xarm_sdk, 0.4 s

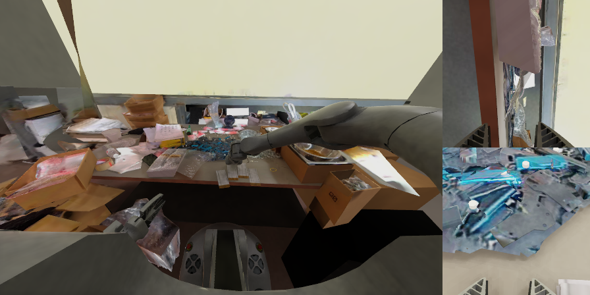R 472 -48 18, 67 2 -74, 3 -100 -1, 35. L 160 323 30, 94 -33 0, 0 0 100, 38. Base. Camera -236 23 564, 86 0 -51, 0 -100 0
right.set_servo_cartesian([471.7, -48.2, 18.1, -179.6, -41.9, 1.4])
right.set_gripper_position(247)
left.set_servo_cartesian([159.6, 322.6, 29.7, 89.8, -0.2, 70.7])
left.set_gripper_position(270)
base.move(0.0, 0.0, 0.0)

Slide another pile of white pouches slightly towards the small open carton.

right.set_servo_cartesian([457.6, -49.1, 17.7, -179.7, -42.0, 1.4])
right.set_gripper_position(257)
left.set_servo_cartesian([159.6, 322.6, 29.6, 89.9, -0.1, 70.7])
left.set_gripper_position(280)
base.move(-0.2, 0.1, 0.0)
